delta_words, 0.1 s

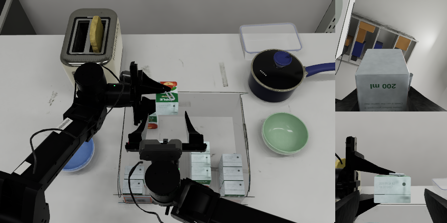R -10 624 347, 2 0 100, 100 -1 -2, 82. L -9 639 411, 100 1 -2, 2 -93 36, 35. Camera 898, -1 87 50, 100 1 0

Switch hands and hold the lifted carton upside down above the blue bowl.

R right 0 tipaway 0 open 1 L tipaway 0 close 11
